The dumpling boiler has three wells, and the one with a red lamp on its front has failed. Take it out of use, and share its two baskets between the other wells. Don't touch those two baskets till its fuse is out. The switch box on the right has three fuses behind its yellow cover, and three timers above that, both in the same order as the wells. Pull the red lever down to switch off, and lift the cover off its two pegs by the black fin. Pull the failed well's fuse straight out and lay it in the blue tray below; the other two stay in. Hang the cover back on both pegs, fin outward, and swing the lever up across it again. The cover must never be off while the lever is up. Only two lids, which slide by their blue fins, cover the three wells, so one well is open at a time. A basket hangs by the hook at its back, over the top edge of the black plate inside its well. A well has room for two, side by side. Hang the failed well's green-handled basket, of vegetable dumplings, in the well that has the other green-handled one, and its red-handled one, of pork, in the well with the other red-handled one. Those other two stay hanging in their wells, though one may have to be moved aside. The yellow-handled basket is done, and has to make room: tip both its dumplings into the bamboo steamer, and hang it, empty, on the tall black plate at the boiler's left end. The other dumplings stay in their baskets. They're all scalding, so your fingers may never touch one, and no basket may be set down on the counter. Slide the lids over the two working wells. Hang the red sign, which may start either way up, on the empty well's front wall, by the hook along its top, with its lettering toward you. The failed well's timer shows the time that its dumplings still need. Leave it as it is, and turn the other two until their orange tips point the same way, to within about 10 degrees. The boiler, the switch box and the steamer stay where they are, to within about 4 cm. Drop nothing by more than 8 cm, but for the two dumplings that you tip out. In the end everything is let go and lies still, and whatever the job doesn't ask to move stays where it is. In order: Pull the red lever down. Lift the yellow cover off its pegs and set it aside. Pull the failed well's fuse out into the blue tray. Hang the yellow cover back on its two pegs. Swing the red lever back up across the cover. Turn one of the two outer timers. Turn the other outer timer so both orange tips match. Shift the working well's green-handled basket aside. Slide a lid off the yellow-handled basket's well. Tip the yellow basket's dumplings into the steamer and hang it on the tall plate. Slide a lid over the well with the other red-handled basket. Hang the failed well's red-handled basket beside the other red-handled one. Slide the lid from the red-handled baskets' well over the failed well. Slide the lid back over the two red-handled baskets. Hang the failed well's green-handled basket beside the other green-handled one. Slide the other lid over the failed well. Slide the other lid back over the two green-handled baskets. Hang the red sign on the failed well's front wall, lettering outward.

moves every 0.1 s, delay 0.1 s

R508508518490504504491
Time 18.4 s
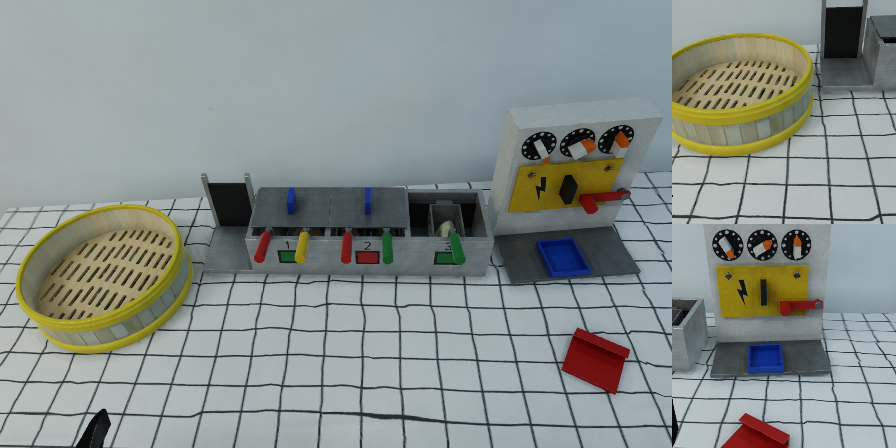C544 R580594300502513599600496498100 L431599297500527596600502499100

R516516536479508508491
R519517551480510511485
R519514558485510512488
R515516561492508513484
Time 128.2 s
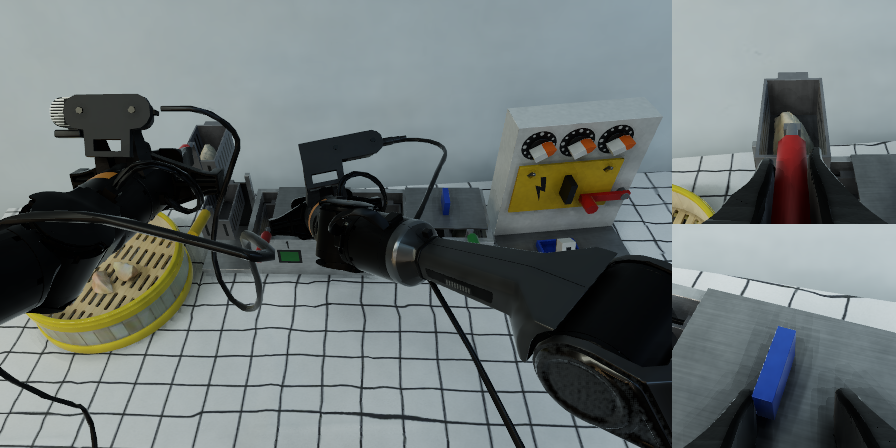C544 R488619381481558579597499525033 L451579362507535593600499493013

R553492503
R545491504
R537491504
R525491505
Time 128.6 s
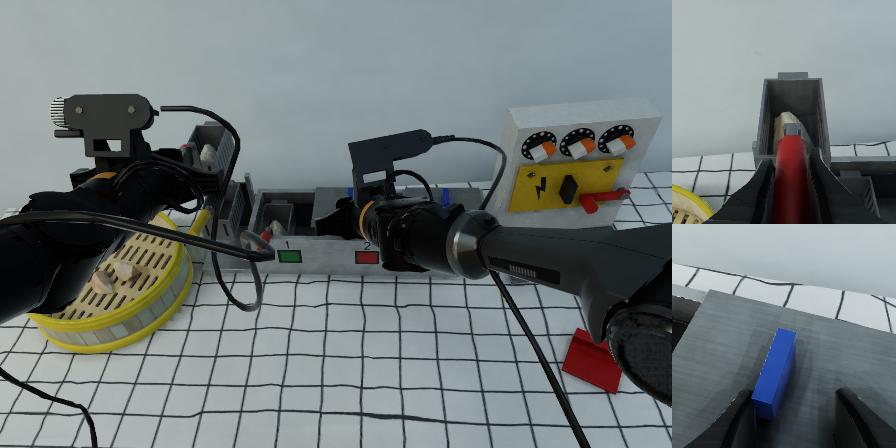C544 R501619380479558579597500525033 L451579362507535593600499493013

R516491504
R511492504
R510492504
R509492504
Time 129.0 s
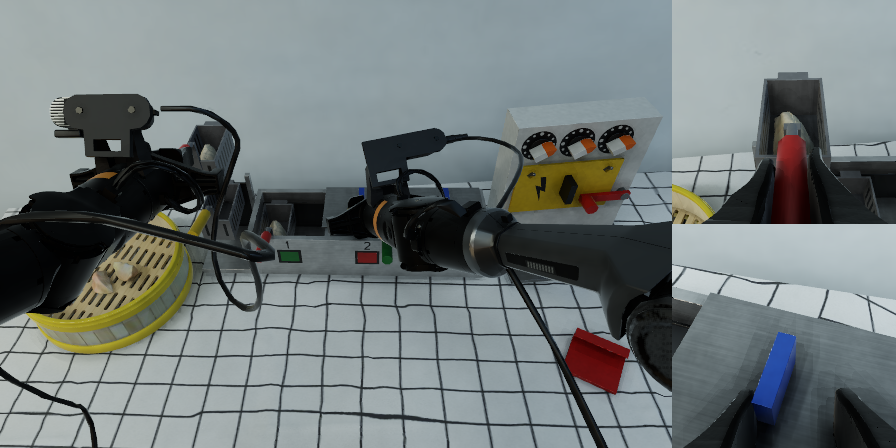C544 R504619380479558579597500526033 L451579362507535593600499493013

R509492504
R508493504
R506495503
R504498502
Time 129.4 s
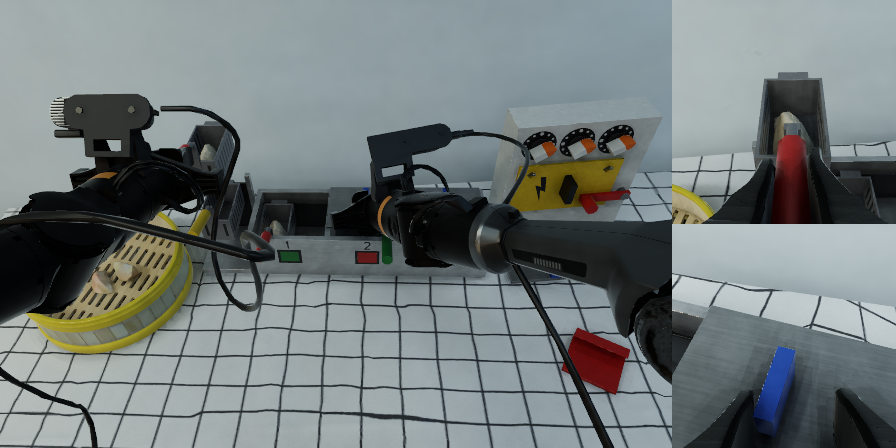C544 R506617381479557579597501525033 L451579362507535593600499493013

hold
hold
hold
R496499500
R490498500500502499500
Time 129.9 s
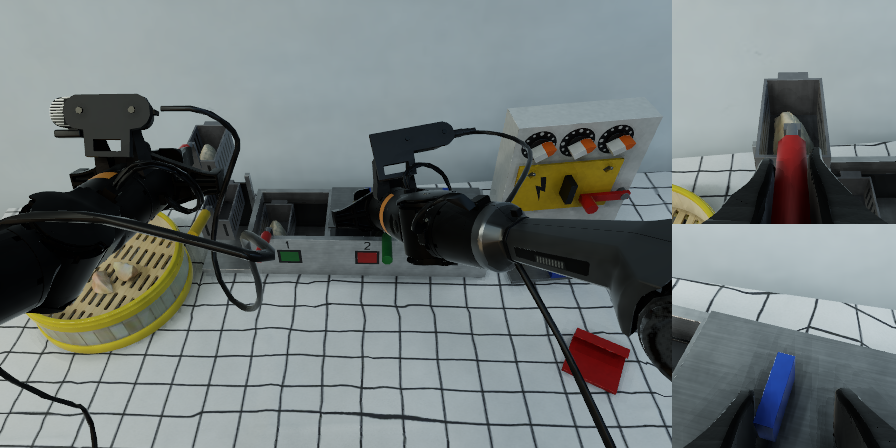C544 R506617381480557580597501524033 L451579362507535593600499493013

R491480485
R492464469499502498500
R507468467490502494500 L519508499
R523479473481503491500 L538515499499500499490
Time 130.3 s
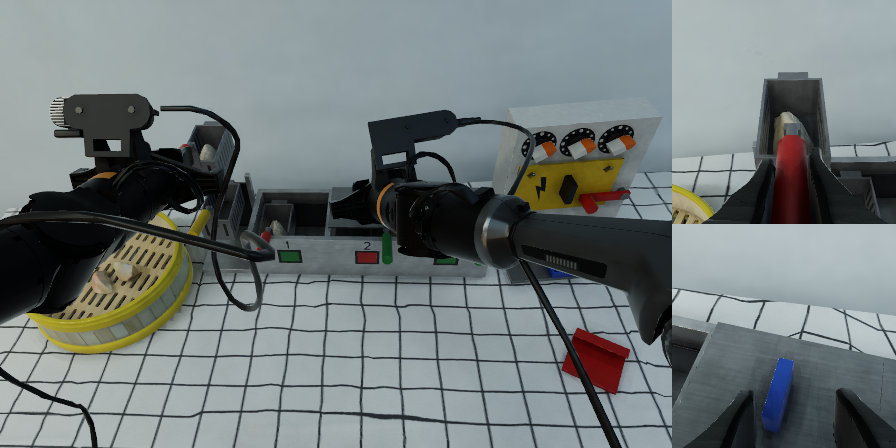C544 R507609378484557580598499520033 L452578362507535594600499493013

R526496481475500493500 L553523498
R525505487474496497500 L557528499497501500490
R516505492481494500500 L556526500498499501490
R506503494487494502500 L555525501
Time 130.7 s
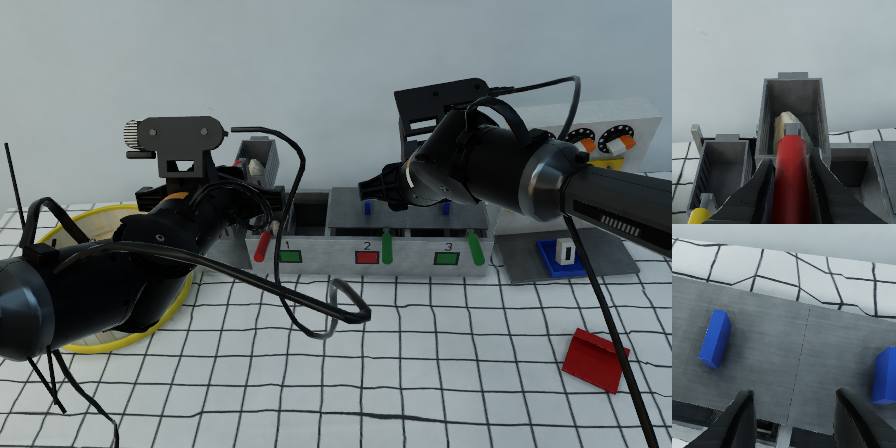C544 R518605372492577564598496518033 L468585361508536593600497493013

R497501496493496502500 L539525504497498502490
R493500498497497501500 L523525507495499502490
R491500499500497501500 L510520508495500501490
R491501500 L506515507496500501490
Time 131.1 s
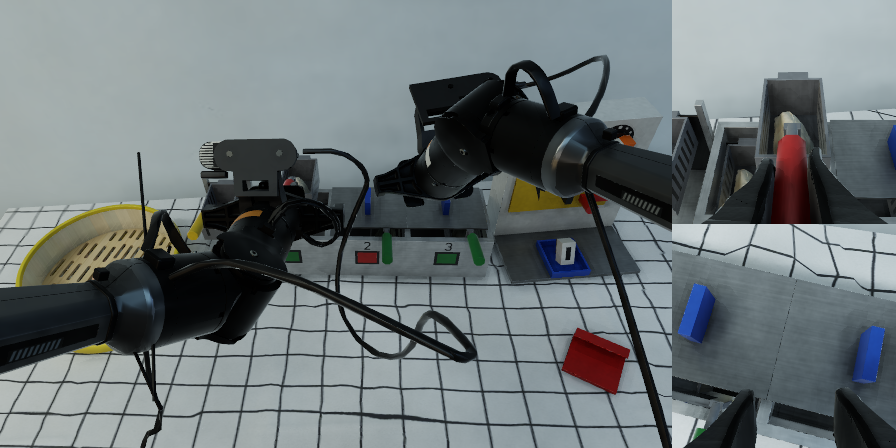C544 R521605371490582556598499520033 L480593362505539592600498495013

R491502500 L505510504
R491502500 L505506502
R491501500 L504504501
R492501500 L503504501
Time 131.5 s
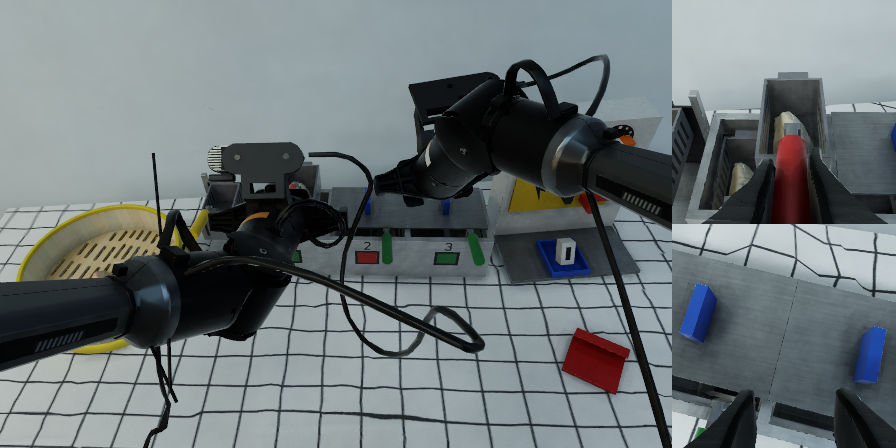C544 R521605371489582556598499521033 L480596363505541591600498496013

R494502500 L503504502
R496502500 L503504502
R498502500 L504503501
R499502500 L503502500
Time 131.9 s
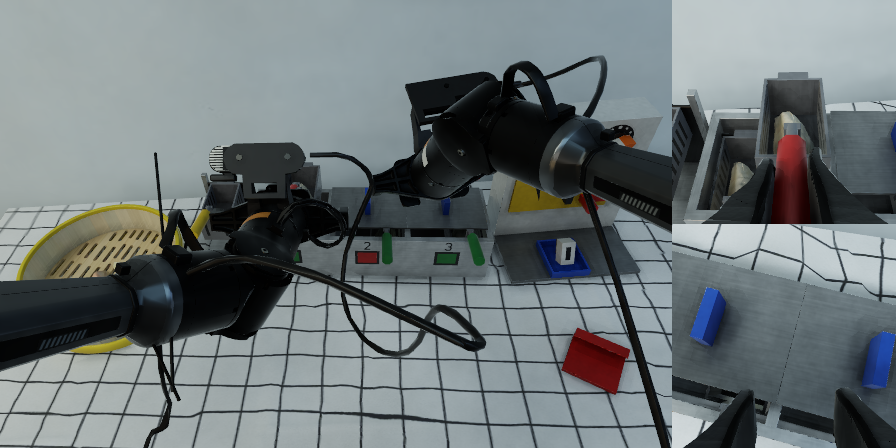C544 R519605372488581557598499522033 L481596363505541591600499495013

L502501500
hold
hold
hold
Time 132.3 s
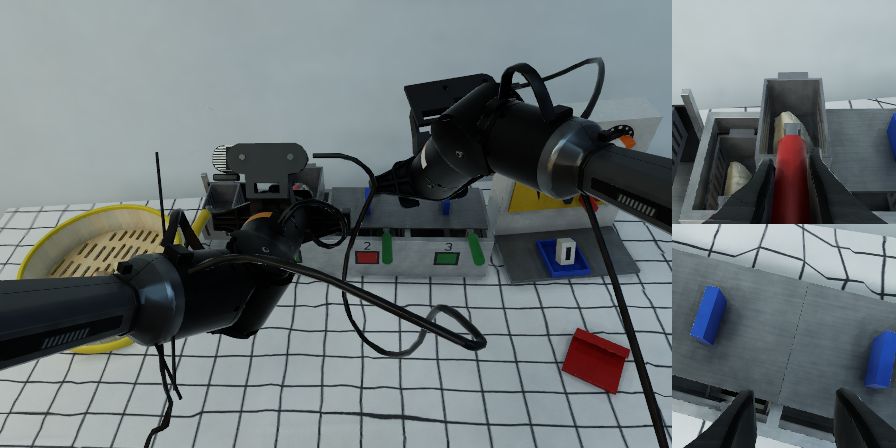C544 R519605371488582556598499522033 L481596363506542591600499494013

hold
L500505500
L500510501
L501514501501499501490
L500516501
L497511500
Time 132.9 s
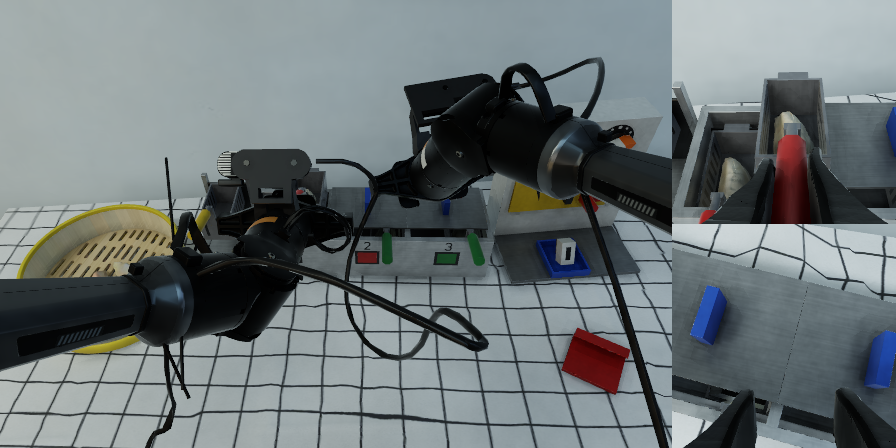C544 R519605371488582556598499522033 L482599364506542590600499494013

L497505499
L497500499
L497499500
L497500499
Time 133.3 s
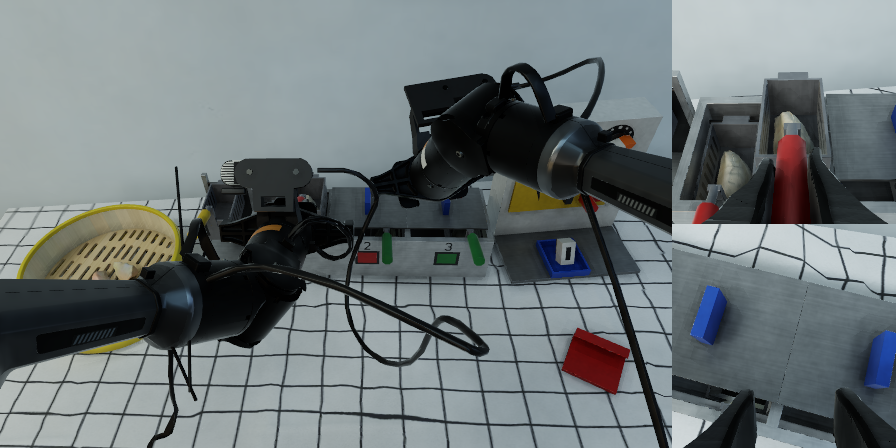C544 R519605371488582556598499522033 L482602364505542590600499495013

L497500499
L498500499
hold
hold
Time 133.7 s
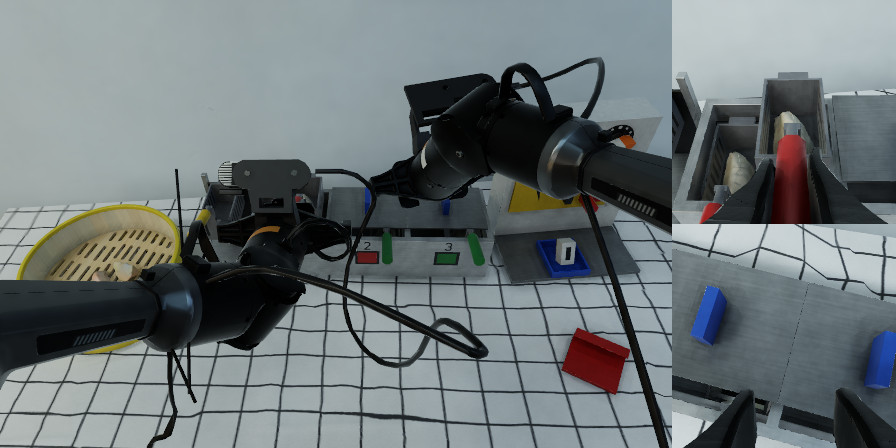C544 R519605372488582556598499522033 L481601364504541591600500496013

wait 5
L502501498
L504501497
L503508498
L501514499
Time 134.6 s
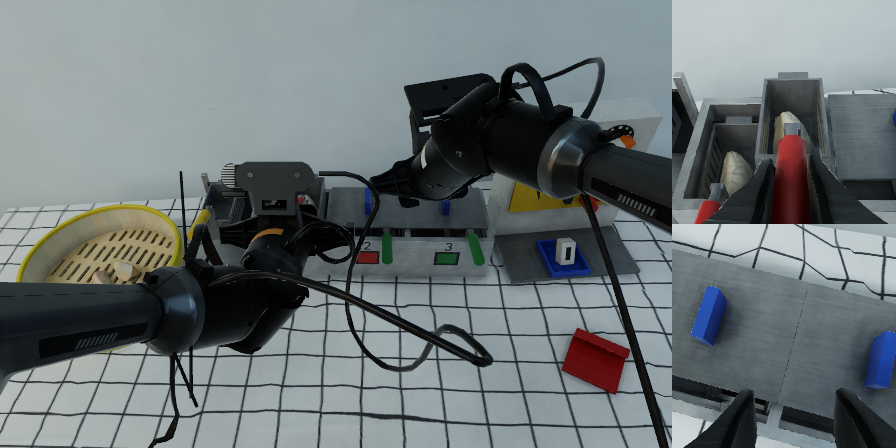C544 R519605372488582556598499522033 L482602363504541591600500495013

L500521500
L500523501
L500519501501500499490
L500515501503500499490
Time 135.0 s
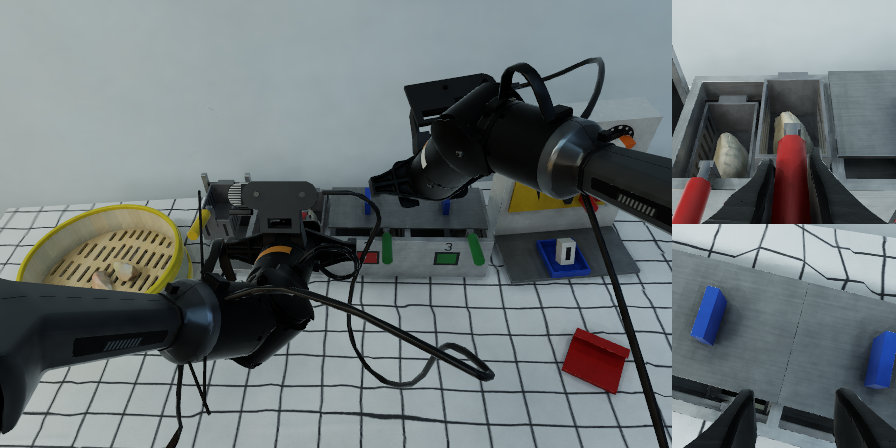C544 R519605372488582556598499522033 L482608363504542591600500495013

L499512501504500499490
L499511501504500500490
L499509500504500500490
L499508500503500500490
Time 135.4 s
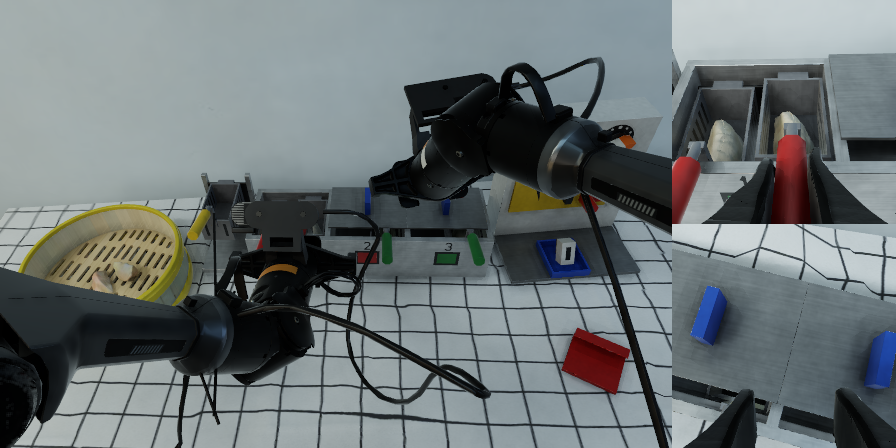C544 R519605372488582556598499522033 L482613363505539592600500495013

L499507500503500499490
L499507500
L499504500
L499502500
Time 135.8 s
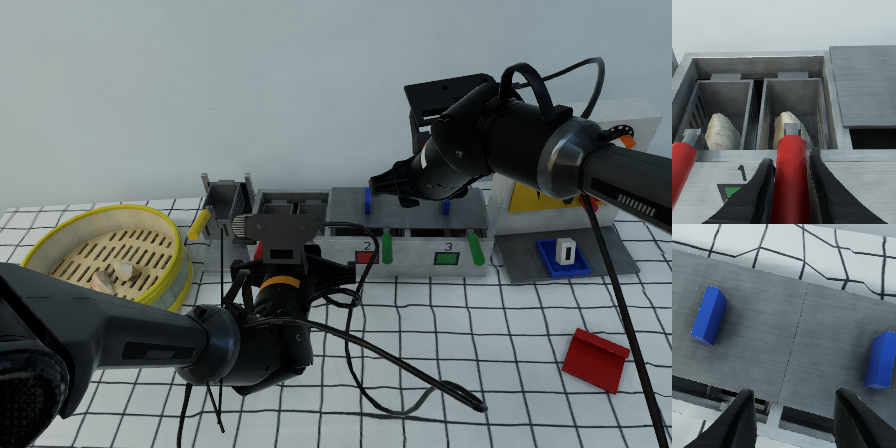C544 R519605372488582556598499522033 L482615363505536593600500494013

hold
hold
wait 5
R519494491505502500500 L500501501501499500520
R539487482509504500500 L500501501500499500520
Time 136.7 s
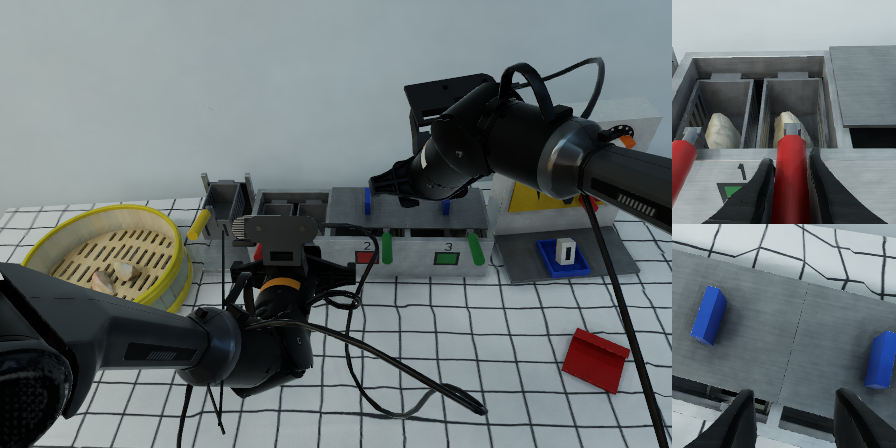C544 R520606371488582557598499522033 L482616363505535593600500495015

R547483479512505502500 L498491481500500500515
R549479483514505503500 L498478462
R538483488511504503500 L502469456498507491500
R528487491508502502500 L506466462495513482500
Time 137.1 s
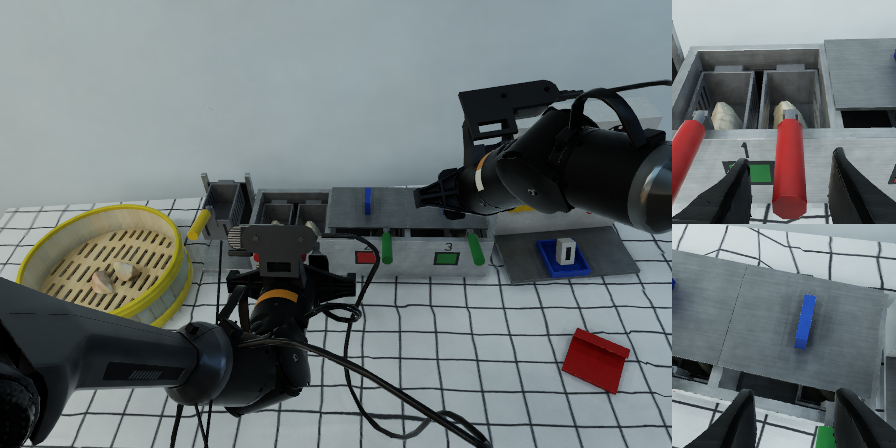C544 R533601365489574566599499517033 L482613356507536593600499493032

R516492495505501500500 L514470477489519477500
R509496498 L520476488483522476500
R505498499 L523485501479520485500
R505498499 L525491509477517493500
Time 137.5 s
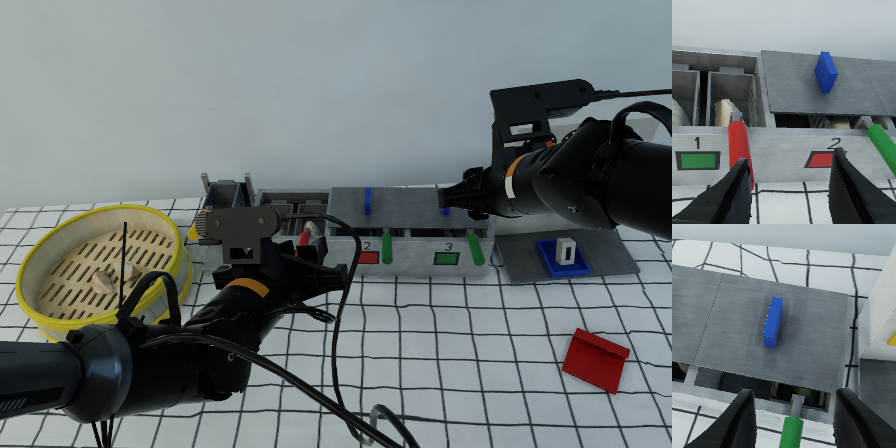C544 R537599363489571570599500515033 L486603350533541585593473477032

R504498499 L525495519479510505500
R504498499 L523501519481507511500
R504499499 L513506516487501513500
R503499499 L512511526492492518500
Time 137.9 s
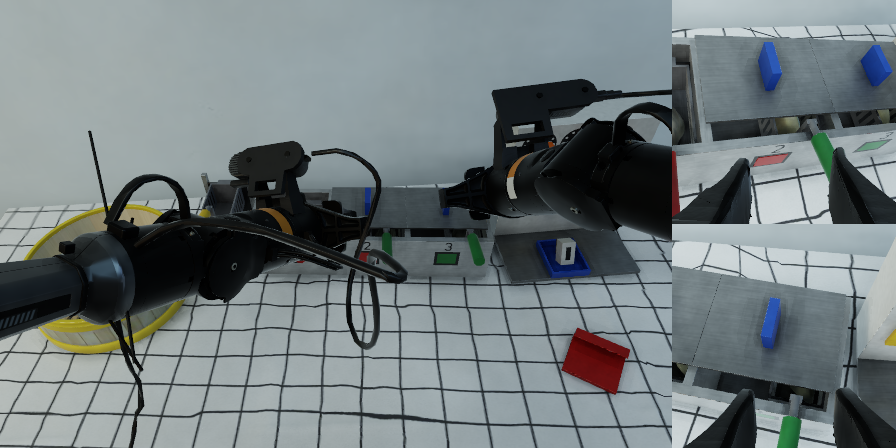C544 R538599363489570570599499515033 L495600356543557570590468471032

L516513538496486523500
L517514544502483522500
L513515542506482519500
L507512531506485513500
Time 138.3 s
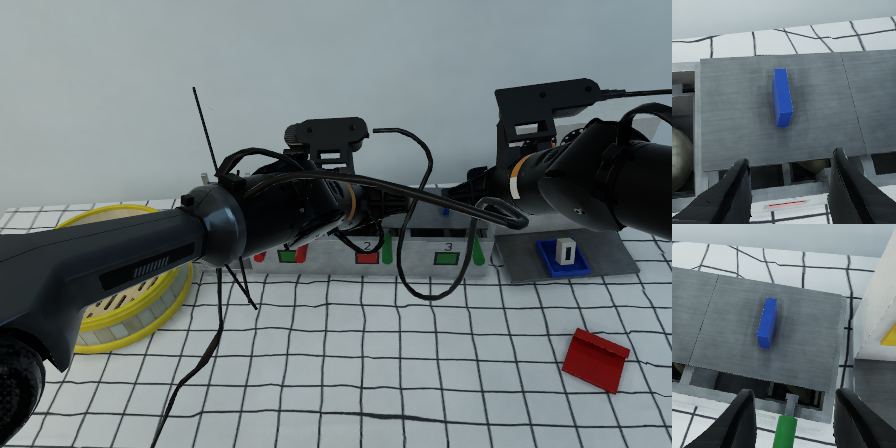C544 R538599363490570570599499515033 L502605369521567572598488483032

L503508522505488510500
L499501511503492506500
L497498504502495503500
L496496501501497501500
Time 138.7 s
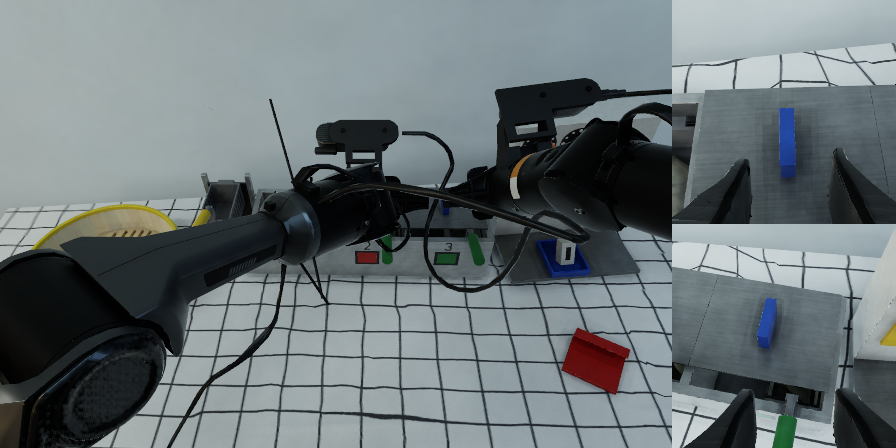C544 R538599363490570570599499515033 L504609376506564576600499493032

L497496500
L497497499
L497497499
L498497499
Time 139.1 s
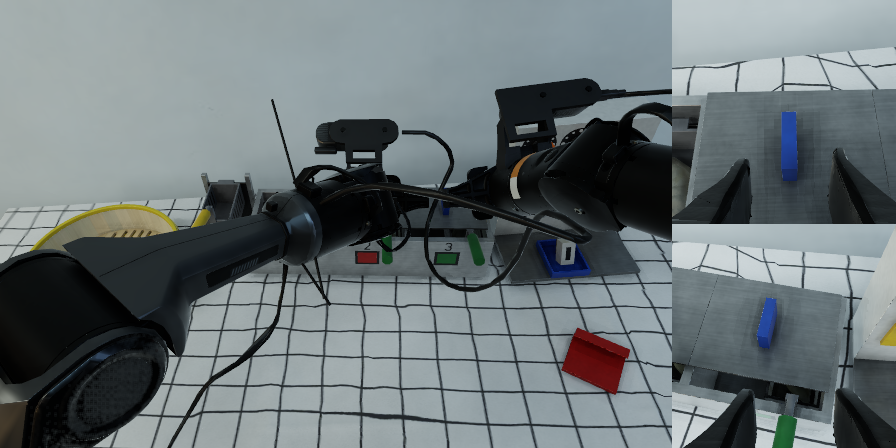C544 R538599363490570570599499515033 L504609377506564577600499494032

L499497499
L500497500
L500497500
L500498500
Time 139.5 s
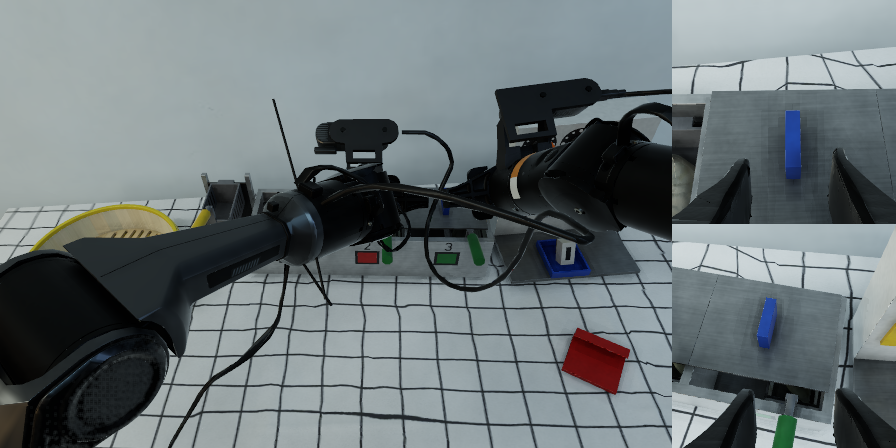C544 R538599363490570570599499515033 L504609376505564577600500494032

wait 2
L501510508
L501520517
L491524520
L481526519
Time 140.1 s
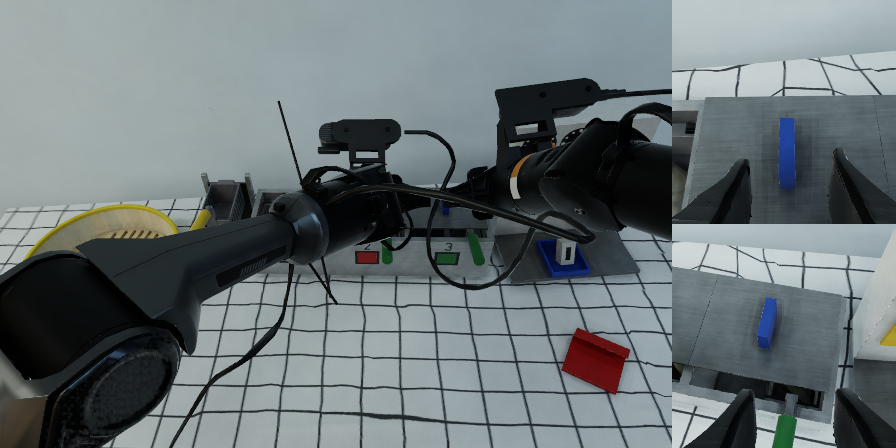C544 R538599363490570570599499515033 L504611379504563577600500495032

L468517515
L460511509
L453509506
L448506506
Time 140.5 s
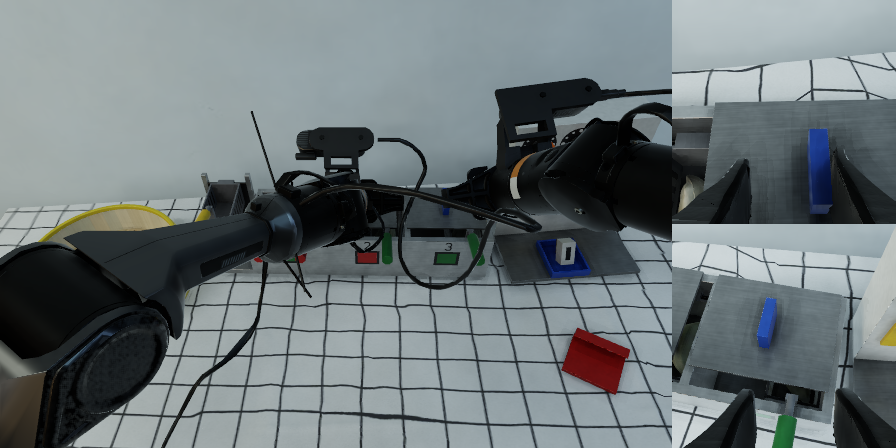C544 R538599363490570570599499515033 L496615382506563577600499493032

L447506505
L448505505
L457505504
L465504503
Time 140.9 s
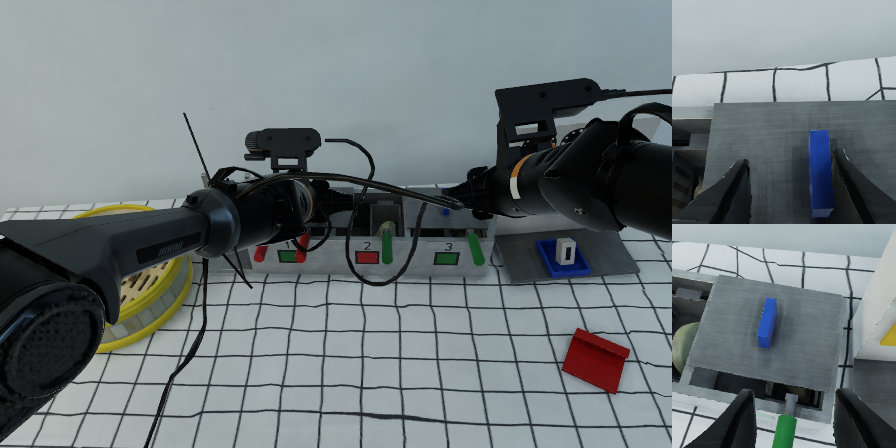C544 R538599363490570570599499515033 L480615384505563577600499494032

L478504501
L487503501
L493503500
L494503500
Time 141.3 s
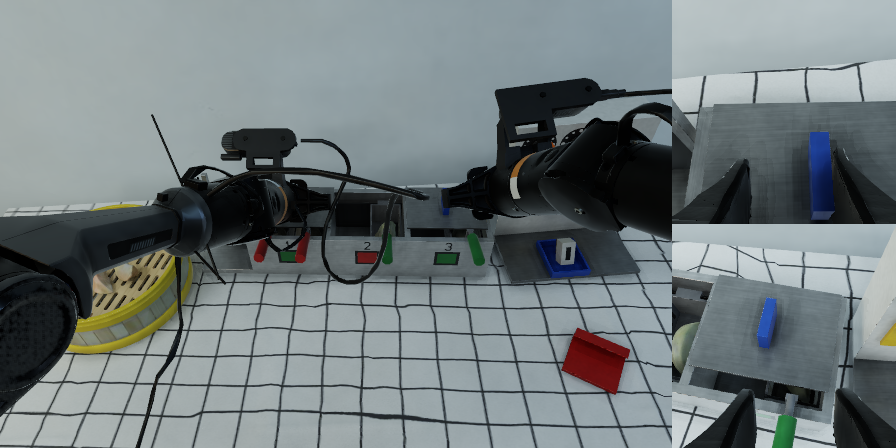C544 R538599363490570570599499515033 L475615384505563577600500494032

L494503500
L494503500
L494503500
L496503500
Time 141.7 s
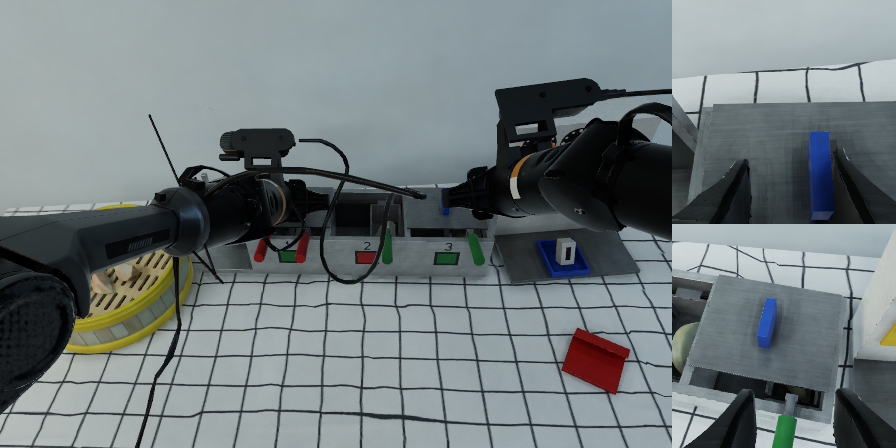C544 R538599363490570570599499515033 L474615384505563577600499494032

L497503500
L499502500
L499502500
L499502500
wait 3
R489506488502496512500 L505500498
R477512475504491524500 L510498497
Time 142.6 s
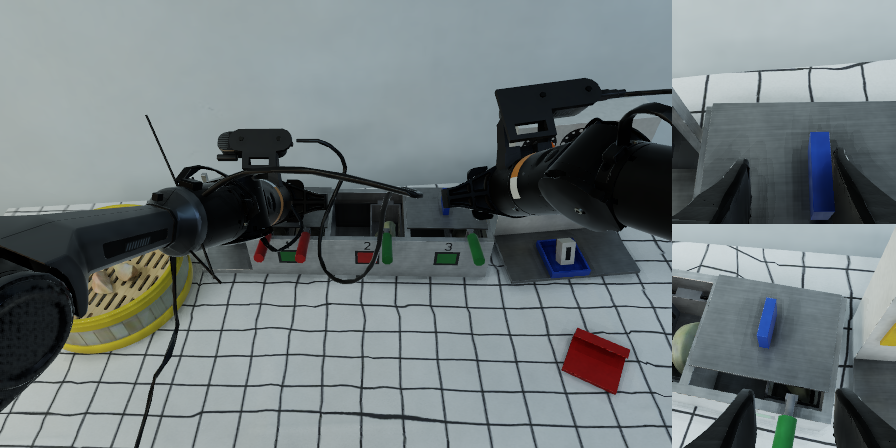C544 R538599362489570571599500516033 L473615384505563577600499494032

R467514472509492528500 L510487489
R464510478512494526500 L507477481
R474503488512500517500 L507478483
R471503490515504509500 L506475484
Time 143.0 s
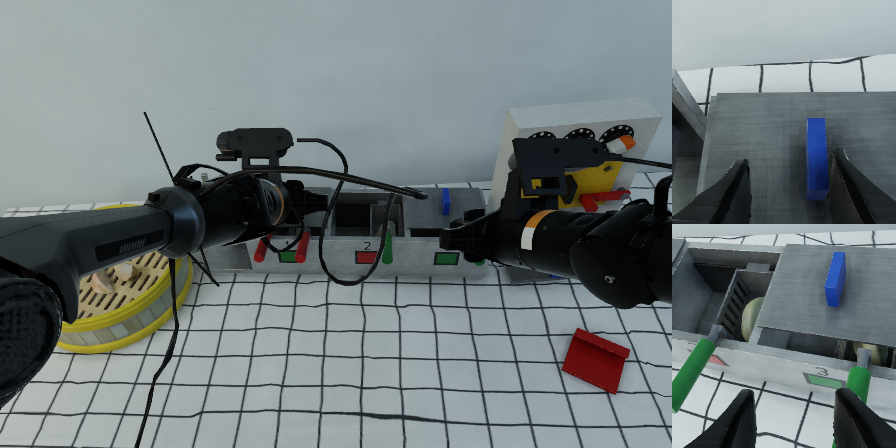C544 R530605353466560572594523525033 L474613381504564577600499495032

R470506490518508504500 L506475483
R468513491520515495500 L507478484
R470519493519520486500 L507482487
R476517498515524481500 L508488491
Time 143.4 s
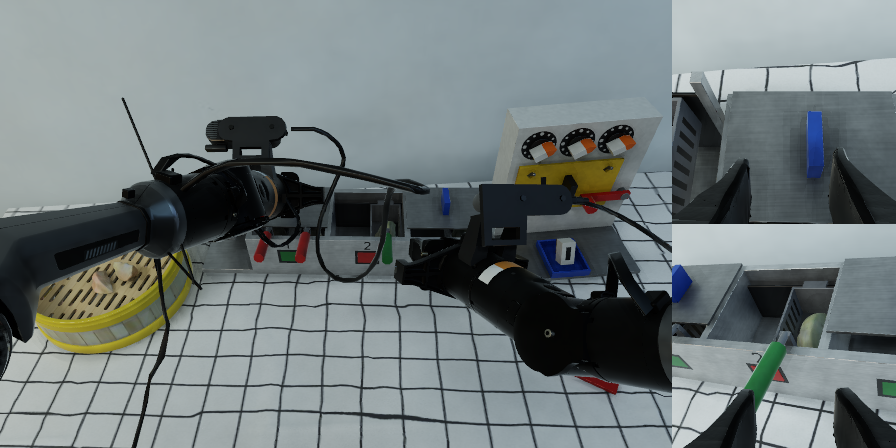C544 R518607349469543584594523523033 L473607377504564577600499496032

R480513502511527481500 L508493494
R486509503508522485500 L508494496
R492508502505518489500 L508494497
R497506501503510494500 L508494497
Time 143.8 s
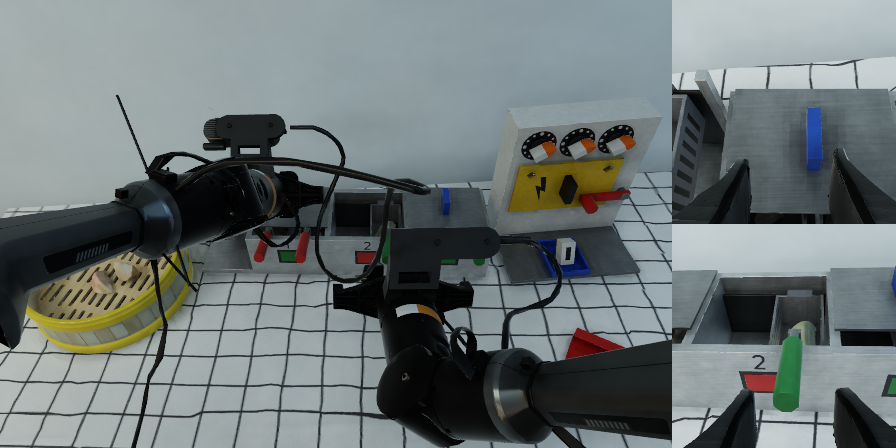C544 R510611349498535594600504501033 L473606376504564577600499496032

R499504500501505497500 L508494497
R500503499 L507495498
R499502499 L504496499
R499502500 L502498500
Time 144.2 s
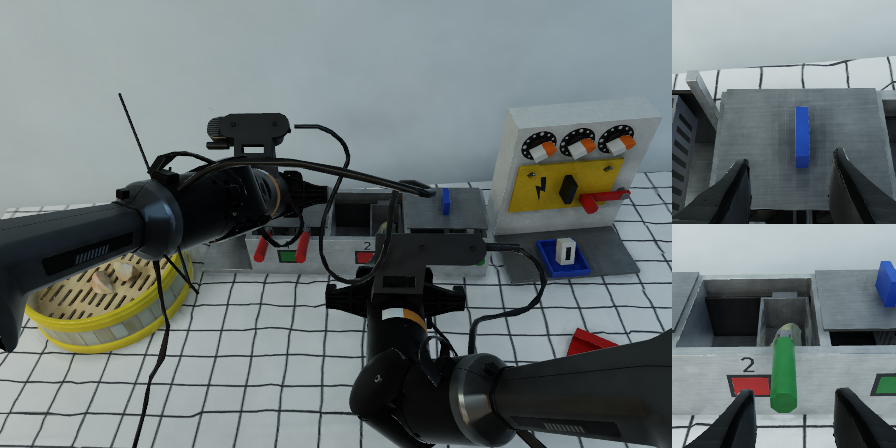C544 R510612350504534594600500495033 L475605375505564577600499495032

R499502500
R499502500
R499502499
hold
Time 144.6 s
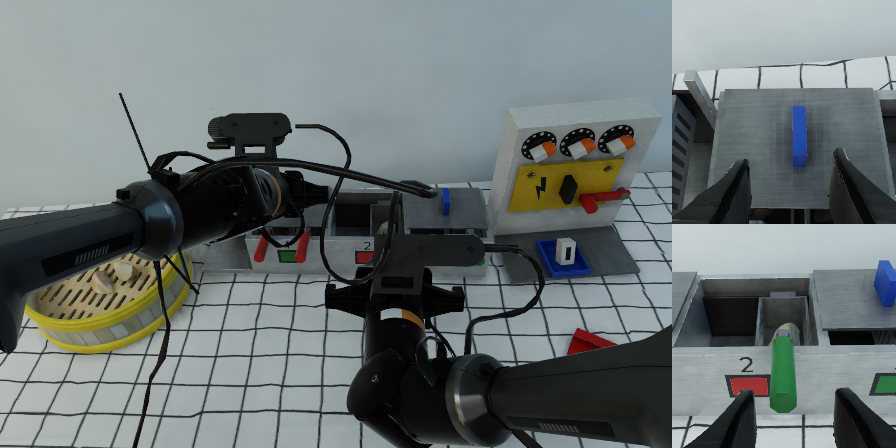C544 R510612350505533594600500494033 L475605375505564577600499495032

hold
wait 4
R500503507
R499506514
R499509519
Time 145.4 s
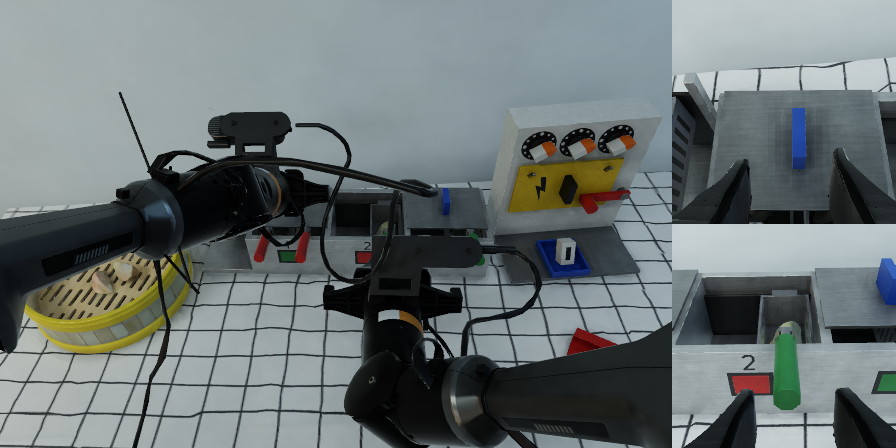C544 R510613350506533594600499494033 L475604375505564577600499495032

R500510523
R499510524499498501500
R498510523499498502500
R498507516499498502500
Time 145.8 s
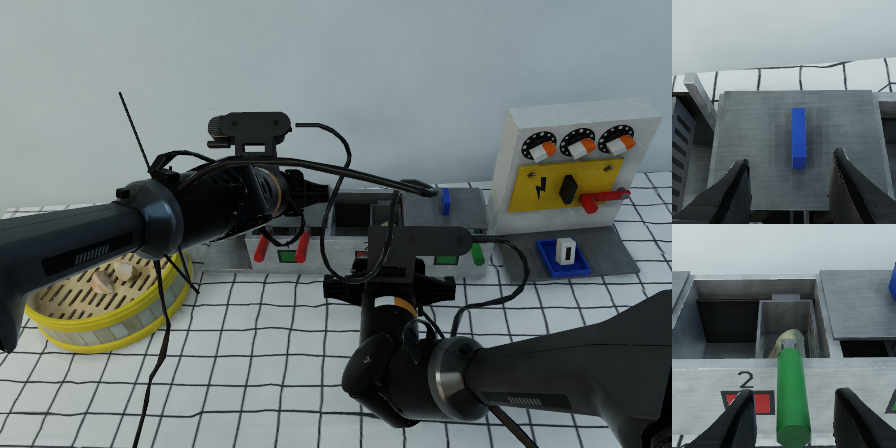C544 R509616357506533594600499494033 L475604375505564577600499495032

R499504509
R499502504
R499500502
R500500502
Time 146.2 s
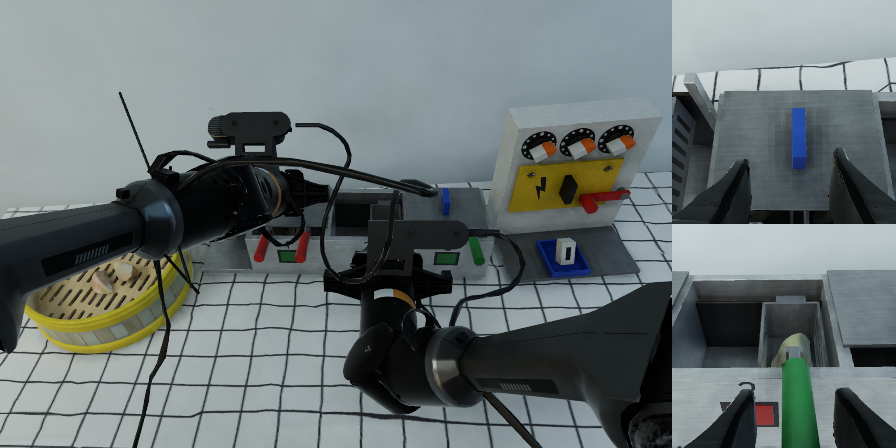C544 R509617359505534594600499495033 L475604375505564577600499495032

R500501502
hold
hold
hold
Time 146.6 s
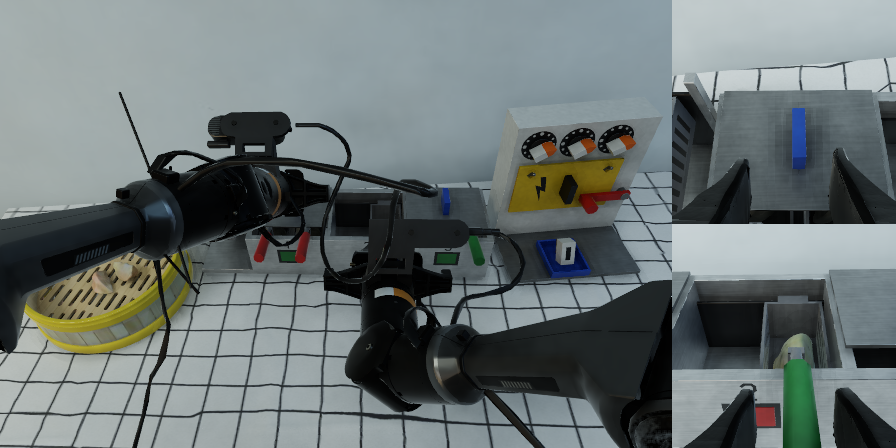C544 R509618360504534594600500495033 L475604375505564577600499495032

hold
hold
R500499500500500500467
R500500500500500500467
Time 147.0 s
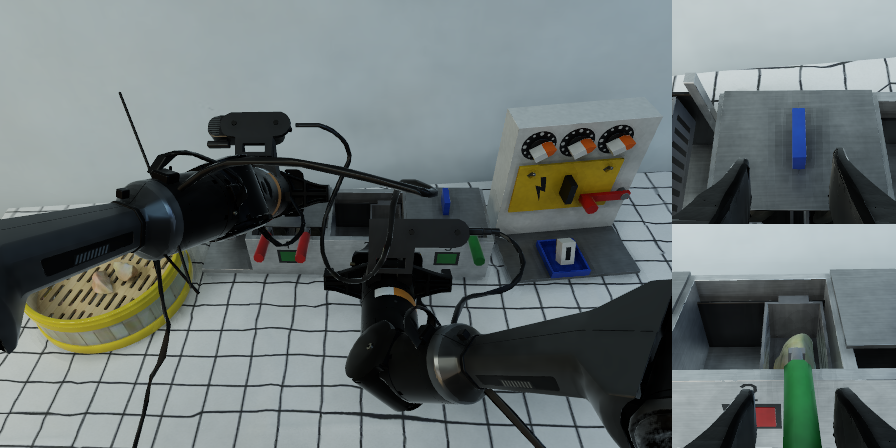C544 R509618360504534594600500496025 L475604375505564577600499495032

R500499500500500500483
R500500500500500500488
R500500500500500500488
R500500500500500500488
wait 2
R501492500499500500490
R502484500498500500490
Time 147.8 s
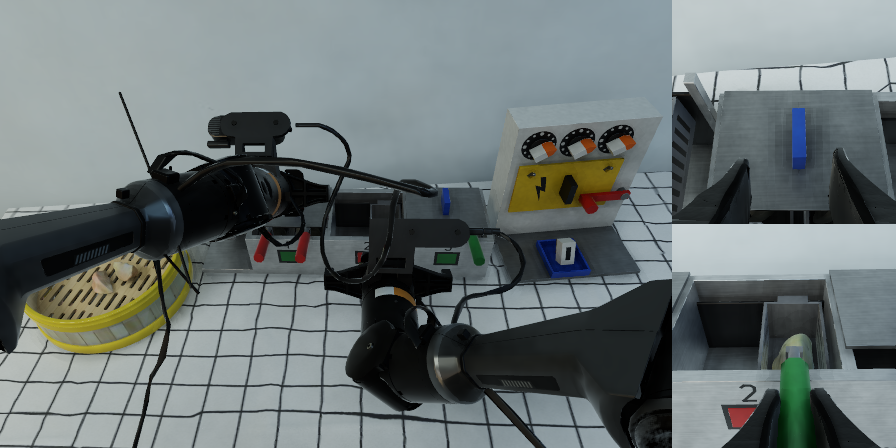C544 R509618360504534594600500496013 L475604375505564577600499495032

R502469500
R501456499
R499444495
R499439493
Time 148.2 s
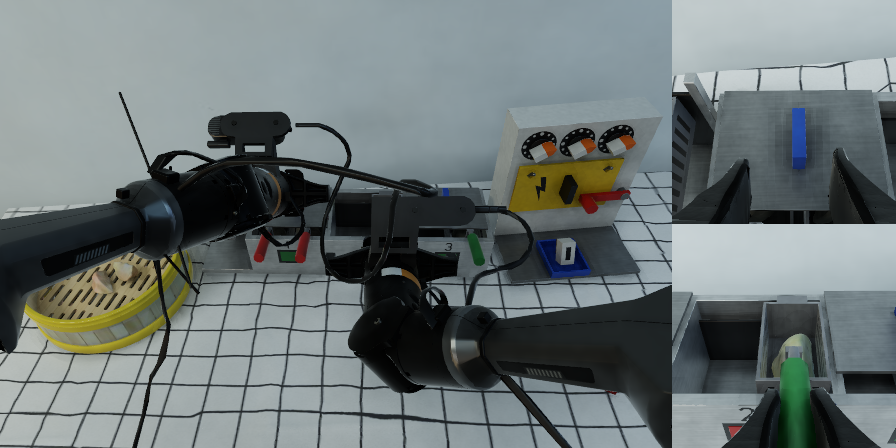C544 R510609360504537593600500496013 L475604375505564577600499495032

R513446482502500499490
R526453472503499499490
R542468466505500498490 L522496500501502500500
R553480465506500498490 L544491500502504501500
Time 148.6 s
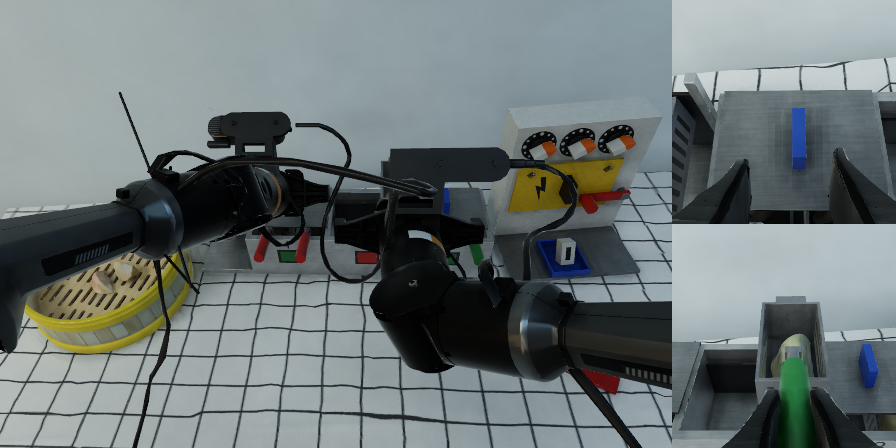C544 R515593355503535594600500497013 L476604375505563577600499494032

R559488469507501499490 L561493500502506501500
R560490473508502501490 L566499498501506501500
R564493479508504501490 L565506498501505501500
R566496481508506501490 L564509498501505501500
